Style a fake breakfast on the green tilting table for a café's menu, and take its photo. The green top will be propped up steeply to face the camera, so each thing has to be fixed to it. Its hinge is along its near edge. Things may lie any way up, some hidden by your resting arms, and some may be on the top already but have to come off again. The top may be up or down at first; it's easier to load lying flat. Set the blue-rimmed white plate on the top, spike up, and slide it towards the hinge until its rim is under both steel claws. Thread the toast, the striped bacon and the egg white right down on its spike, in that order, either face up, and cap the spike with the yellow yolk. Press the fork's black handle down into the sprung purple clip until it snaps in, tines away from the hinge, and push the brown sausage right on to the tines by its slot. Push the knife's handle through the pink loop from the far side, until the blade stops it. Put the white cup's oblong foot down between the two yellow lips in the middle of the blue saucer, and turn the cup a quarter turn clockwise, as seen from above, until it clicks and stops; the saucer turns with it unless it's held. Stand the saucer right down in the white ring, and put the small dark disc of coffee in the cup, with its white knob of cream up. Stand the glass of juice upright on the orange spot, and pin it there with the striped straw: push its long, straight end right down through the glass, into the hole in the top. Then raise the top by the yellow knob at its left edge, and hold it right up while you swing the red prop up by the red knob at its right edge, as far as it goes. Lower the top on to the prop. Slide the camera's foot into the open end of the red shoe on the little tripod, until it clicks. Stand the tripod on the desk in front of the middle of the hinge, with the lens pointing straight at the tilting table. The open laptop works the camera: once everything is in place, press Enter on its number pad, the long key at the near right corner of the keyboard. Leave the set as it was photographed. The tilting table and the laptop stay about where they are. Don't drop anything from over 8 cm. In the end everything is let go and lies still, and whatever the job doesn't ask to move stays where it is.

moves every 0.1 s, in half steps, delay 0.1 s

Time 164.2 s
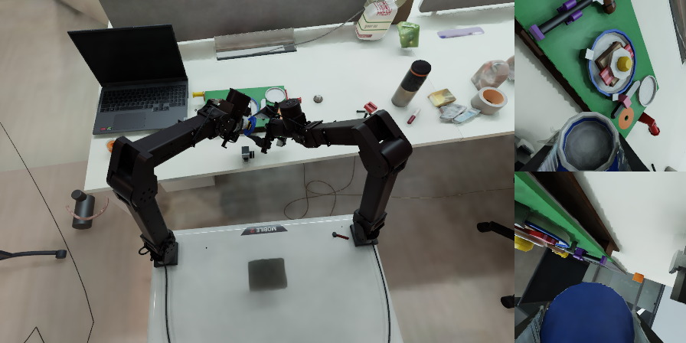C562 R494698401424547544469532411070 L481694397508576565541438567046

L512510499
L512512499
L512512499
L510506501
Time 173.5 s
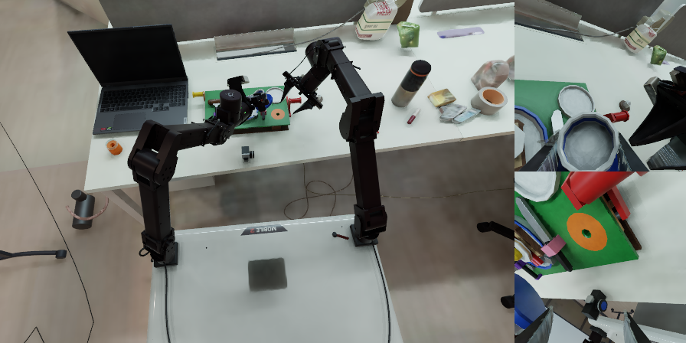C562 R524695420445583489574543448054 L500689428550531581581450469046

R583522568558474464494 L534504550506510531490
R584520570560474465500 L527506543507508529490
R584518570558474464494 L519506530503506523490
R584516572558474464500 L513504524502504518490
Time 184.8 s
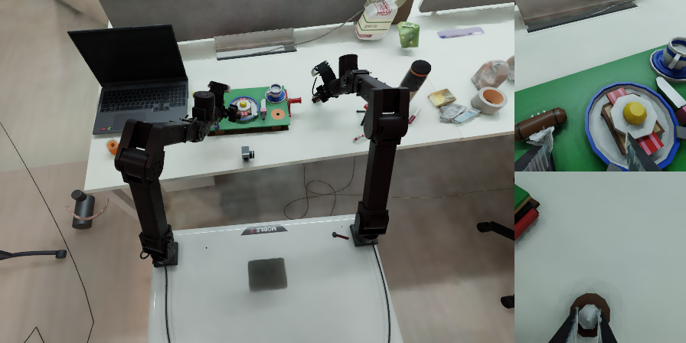C562 R551707447460577550580503559016 L464701428527548583595497470061

R464456502504506500490 L451476492507480495500
R453460503502508500490 L442478483507476495500
R445452506504508500490 L428482480507472495505
R435448503506506503490 L424482481507470495505
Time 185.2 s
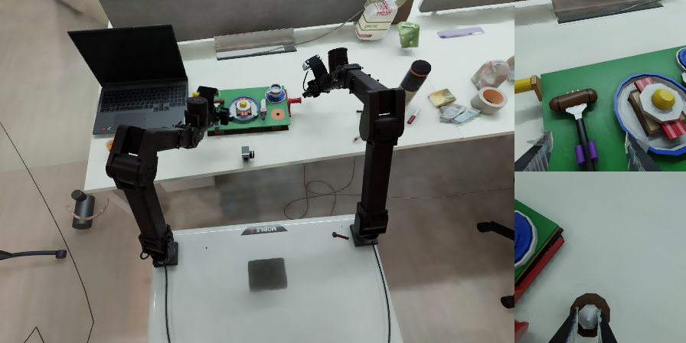C562 R541702447461577550582504557016 L453701423516548586599497484063

R449456502504506502490 L426480479507472495500
R459460505504506502490 L426480479506472497500
R471466507504506500490 L428482480506472497500
R479476504504506500490 L426484477506472497500
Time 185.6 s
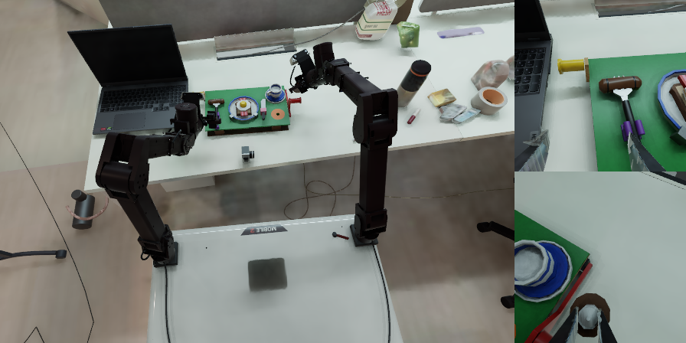C562 R531697447461576552583505556016 L440701417501549587600497501065

R483482504 L426484477506470497500
R485482506 L426484477508470497500
R481480506 L426484477508470497500
R481480504 L426486477506472497500
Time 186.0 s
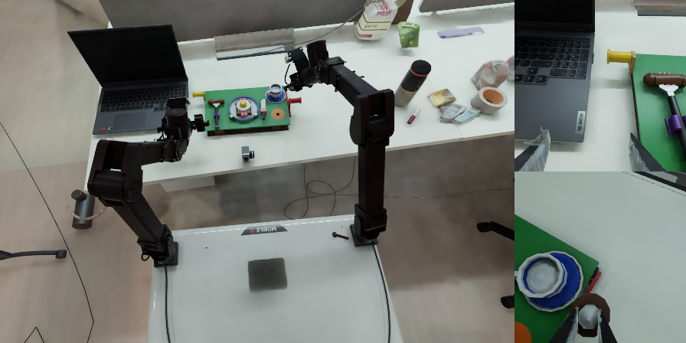C562 R527695447461576552583505555016 L426702411485549586598498518065

R481480504502504500490 L424484477506472497500
R481480504 L426488475506472497500
R481482504 L427492473504470496500
R481482504 L427492473504470496500
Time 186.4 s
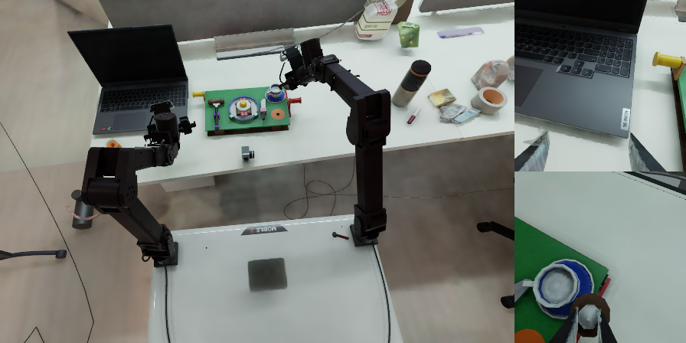C562 R522694447462576552584505554016 L413702405470549582594498535065

R481482504504504500490 L425490471506470499500
R481482506504506500490 L427492471506470499500
R481482506504506500490 L427492473504470498500
R481484506 L425490473506470499500
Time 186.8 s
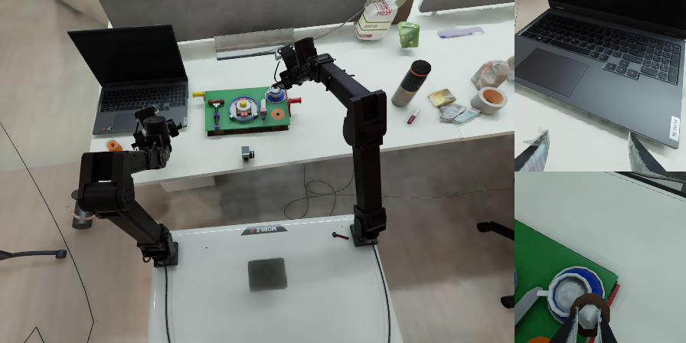C562 R518692447462576553585505553016 L399702399456549575586498552065

R481486506 L431492474506470499500
R481488506502504500490 L436494477506472499500
R481494504 L452494482504478498500
R483498504504504502490 L463494488504484498500
